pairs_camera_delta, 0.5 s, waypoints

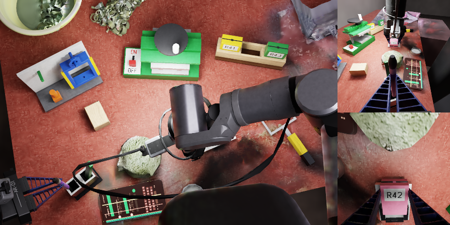R 49 69 1095, -3 24 97, -38 -90 21, 54. L -246 159 945, 88 -30 38, 41 87 -26, 11. Camera 1120, 0 -23 -97

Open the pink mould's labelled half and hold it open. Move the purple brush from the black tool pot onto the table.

R: position x=+8 y=-2 z=+1 rotation rx=+0.1 ry=+0.1 rz=-0.1 grip=-41 | L: position x=-29 y=-19 z=+50 rotation rx=-28.6 ry=-16.6 rz=+5.6 grip=-11
